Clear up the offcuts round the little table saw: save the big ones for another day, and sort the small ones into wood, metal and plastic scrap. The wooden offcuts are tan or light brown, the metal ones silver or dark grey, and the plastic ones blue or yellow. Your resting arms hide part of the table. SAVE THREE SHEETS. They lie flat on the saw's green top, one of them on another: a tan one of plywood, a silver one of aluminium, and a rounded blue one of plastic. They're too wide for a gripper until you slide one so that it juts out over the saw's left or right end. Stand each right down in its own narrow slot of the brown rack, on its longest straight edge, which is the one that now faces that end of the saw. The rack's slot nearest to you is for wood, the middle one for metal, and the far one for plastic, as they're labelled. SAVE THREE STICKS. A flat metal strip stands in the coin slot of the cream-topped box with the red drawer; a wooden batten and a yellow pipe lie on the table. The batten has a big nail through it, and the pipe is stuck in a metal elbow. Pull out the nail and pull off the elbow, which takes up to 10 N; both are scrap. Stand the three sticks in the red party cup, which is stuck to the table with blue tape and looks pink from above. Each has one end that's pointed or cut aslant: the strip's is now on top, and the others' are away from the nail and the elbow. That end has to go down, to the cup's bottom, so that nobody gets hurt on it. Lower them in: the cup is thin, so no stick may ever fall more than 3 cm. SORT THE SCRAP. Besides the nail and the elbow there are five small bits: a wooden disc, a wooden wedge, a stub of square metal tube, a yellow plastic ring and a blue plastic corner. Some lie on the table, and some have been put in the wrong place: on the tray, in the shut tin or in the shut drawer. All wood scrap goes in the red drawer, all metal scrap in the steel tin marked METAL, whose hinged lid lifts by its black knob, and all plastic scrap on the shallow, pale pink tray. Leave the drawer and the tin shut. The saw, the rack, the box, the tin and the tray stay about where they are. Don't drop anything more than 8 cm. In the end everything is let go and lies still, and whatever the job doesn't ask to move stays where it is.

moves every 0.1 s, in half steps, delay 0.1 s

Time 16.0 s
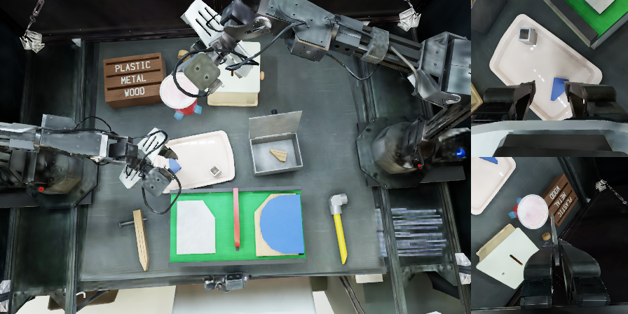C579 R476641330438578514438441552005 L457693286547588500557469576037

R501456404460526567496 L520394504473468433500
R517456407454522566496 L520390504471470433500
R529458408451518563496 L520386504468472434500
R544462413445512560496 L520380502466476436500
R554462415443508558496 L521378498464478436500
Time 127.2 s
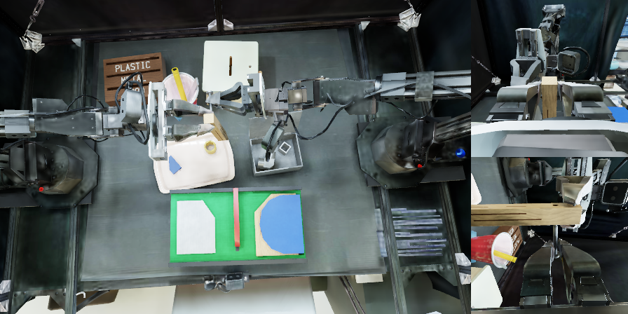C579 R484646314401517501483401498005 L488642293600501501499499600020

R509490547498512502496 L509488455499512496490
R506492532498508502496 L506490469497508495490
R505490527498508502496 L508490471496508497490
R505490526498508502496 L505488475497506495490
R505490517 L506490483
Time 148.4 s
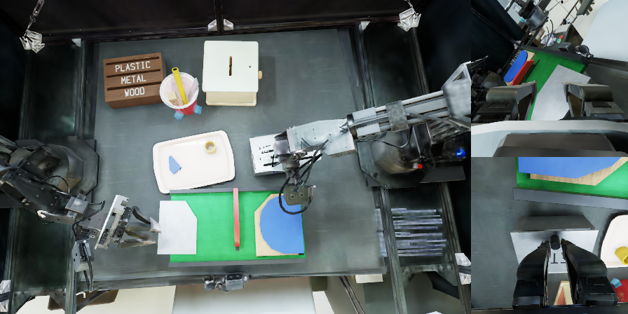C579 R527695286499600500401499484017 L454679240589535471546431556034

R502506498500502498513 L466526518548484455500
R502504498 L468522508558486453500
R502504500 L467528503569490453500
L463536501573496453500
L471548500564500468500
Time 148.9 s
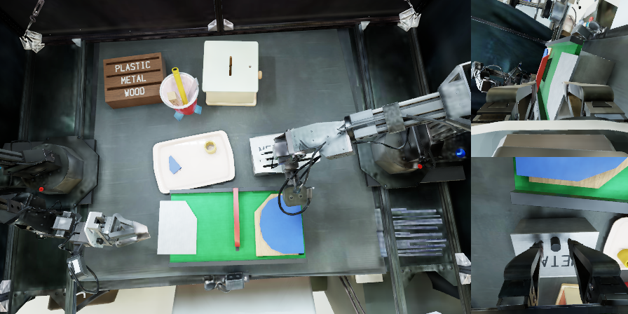C579 R527696286500600500401500485033 L447684242599506490509403521034

L481558502555502482500
L491544506534500493500
L495522505517500497500
L495508503506502499500
L497506504
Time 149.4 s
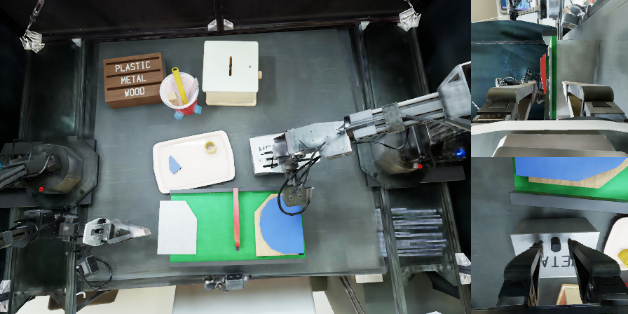C579 R527697286500600500401500485033 L445691242600501491501400499034

L497506504
L497506504
L497506505
L495506503
L497506505
L497506505
L497504505
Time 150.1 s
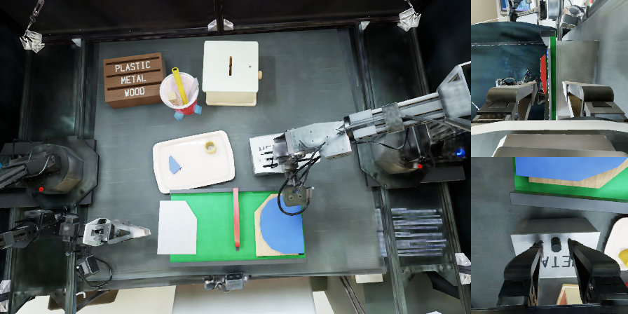C579 R527697286500600500401500485033 L445691241599501490501400498034

L497504504
L497504505
R494470499499500504500 L513504505
R486442497499500506500 L530504504
R482430490501494525507 L547500508500496500500
R483440482504490540507 L554498507
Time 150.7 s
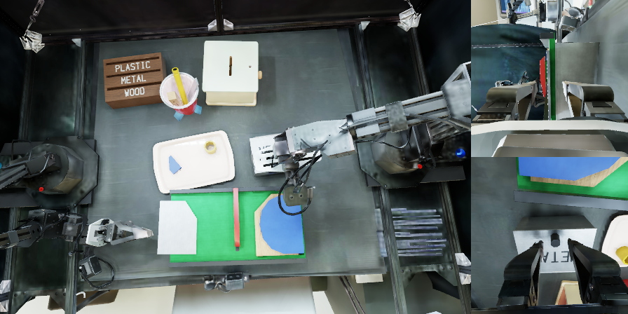C579 R526691286497600501401497484036 L449691241599501489501400497034

R478446467502484560500 L549496502
R476452456498478569500 L540496502
R469454453493476574500 L522496500498500500466
R464456454491476576500 L510498502498502500466
R465452450485476575500 L504498503498502500481
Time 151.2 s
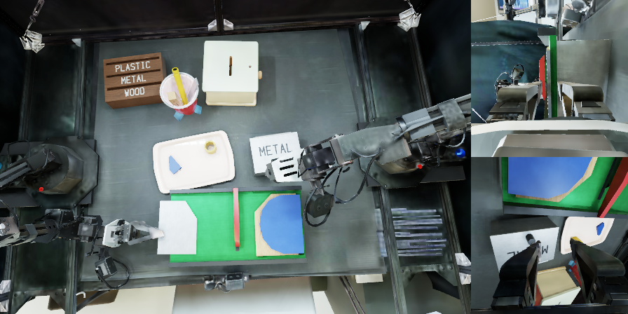C579 R521682278454589497415455472040 L456691241600501490501400498012

R469448443481472574500 L501504504
R471448439476470571500 L501502506
R473448440472470566500 L501502506
R469446439468470559500 L501502504
R465446440465468554500 L501502506
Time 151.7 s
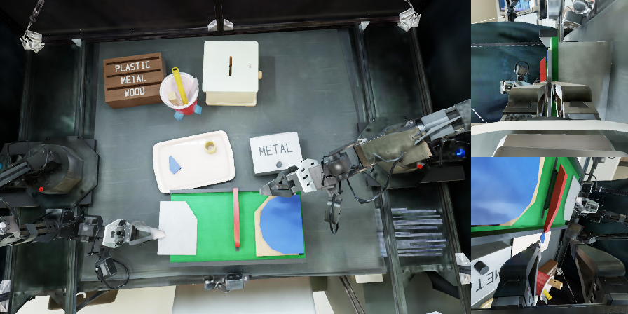C579 R514671265419551471457415470040 L456691240599501490501400498004

R465444440462462549500 L500482510
R466438438456460546500 L500460510
R472448445458462538500 L511434504491506502497
R475450454459466531500 L527422499481512502497
R480468465474478519500 L549406491472526498497
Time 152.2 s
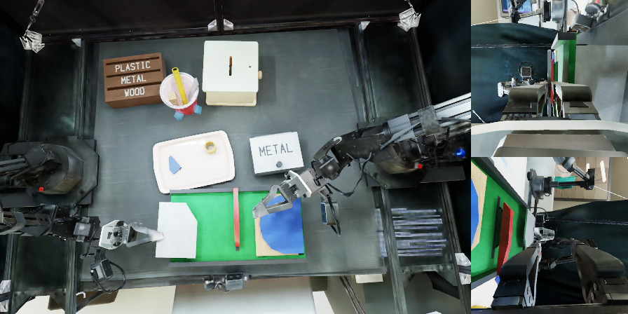C579 R507661251421510439495401491040 L457683239599501487502400502004

R480478476486488509500 L562396484467536493497
R487488485493496505500 L567392481476540487497
R493492493 L568390477489540484497
R496490497 L564396474506540481497
R496488499 L564398474518540479497
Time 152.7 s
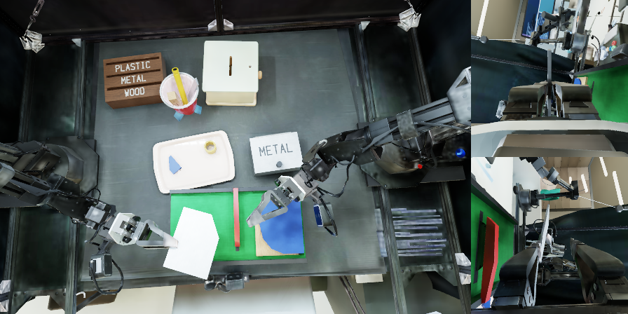C579 R505659247426501433500400499040 L472660235591492459499402518004

R496492501 L559460479530536492497
R496492501 L554518484538528504497
R496494499 L535532491527516507497
R496490499 L518522493511508504497
R496492501 L509504498
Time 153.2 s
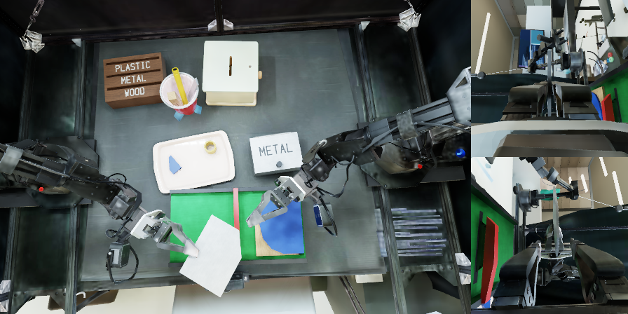C579 R504659247426500433500400499040 L481658231581501442499400498004

R496492499 L508500500
R498490500 L507498504
R498490500 L507496504
R496490499 L507498504
R496490501 L509498506
R496490499 L509498506
R498492500 L507498504
R498488500 L507498504
R498490500 L509498506
R498490500 L507498504
R489486492500500502500 L507498504
R483486482502502500500 L509496504
R475488474 L507498504
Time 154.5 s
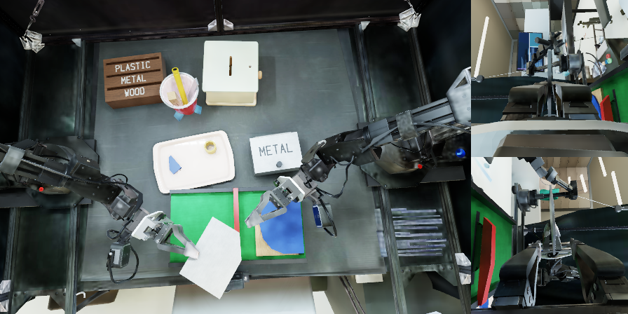C579 R503657246426500433501400499040 L481658231581501441499400498004

R472490468 L509498504
R466494467 L507498504
R464498466 L507498504
R468498475 L507498504
R475498481 L507496504
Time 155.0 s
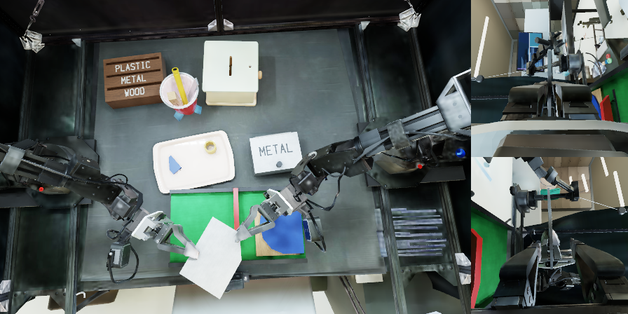C579 R497656239426501433500400498040 L481658231581501441499400498004

R484496491500502502460 L509498506
R493498495500502500460 L507496504
R496496497500500500475 L507498505
R496494501500500502494 L505500505
R496492501 L505502505
